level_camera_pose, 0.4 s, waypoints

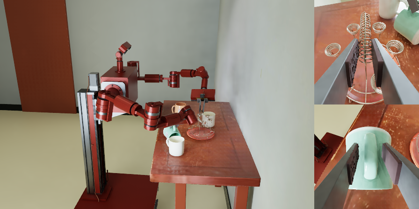R 102 746 1648, -18 66 73, 97 -2 25, 31. L 294 695 1780, -18 56 -81, -96 8 27, 15. Base. Head 0 42. Camera 854, 0 34 94, 100 0 0
R526687662482566573597498525031 L574674695482556419404508527015 B500500500 E500500

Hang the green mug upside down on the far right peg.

R526686662488584553597498525030 L573674695482556419404508527000 E500499
